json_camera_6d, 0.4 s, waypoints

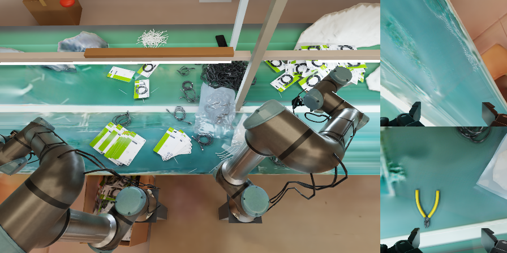R 603 -95 1058, 3 34 94, -98 -15 9, 87. L -837 89 920, -40 14 91, -58 73 -37, 88. Camera 1089, -1 -46 -89
{"right": {"position": [0.603, -0.095, 1.058], "rotation": [-0.173, 0.926, -0.334, -0.985, -0.153, 0.086], "gripper": 0.087}, "left": {"position": [-0.837, 0.089, 0.920], "rotation": [0.710, 0.673, 0.209, -0.580, 0.726, -0.369], "gripper": 0.088}}

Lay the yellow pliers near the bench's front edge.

{"right": {"position": [0.664, -0.035, 1.161], "rotation": [-0.214, 0.869, -0.446, -0.977, -0.183, 0.112], "gripper": 0.088}, "left": {"position": [-0.837, 0.089, 0.920], "rotation": [0.710, 0.672, 0.209, -0.579, 0.727, -0.369], "gripper": 0.088}}
